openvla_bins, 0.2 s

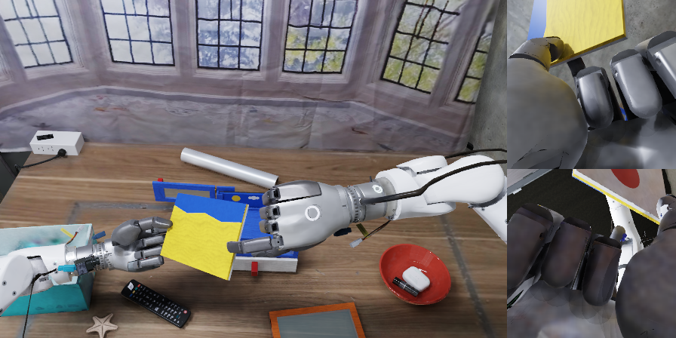R -11 118 657, -72 28 63, 69 29 66, 39, tips -51 -137 237, -48 -188 237, -17 -140 136, 2 -141 135, 18 -144 125. L -148 102 804, 74 -28 -61, 67 35 65, 5, tips -53 157 222, -54 170 222, -28 144 137, -6 148 132, 11 151 128. Camera 918, 3 -72 -69

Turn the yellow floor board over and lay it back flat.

129 128 127 128 127 128 104 128 128 128 128 128 128 128 128 128 128 128 128 128 128 128 128 128 128 128 128 128 0 128 128 128 128 128 128 128 128 128 128 128 128 128 128 128
